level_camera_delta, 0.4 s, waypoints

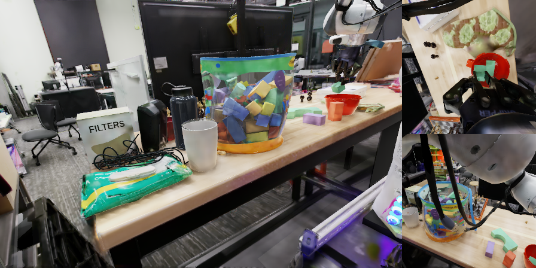R 650 121 949, 2 96 28, 25 27 -93, 30. Camera 269, -3 33 94, 100 8 0

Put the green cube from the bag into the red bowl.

R500547499501500503470
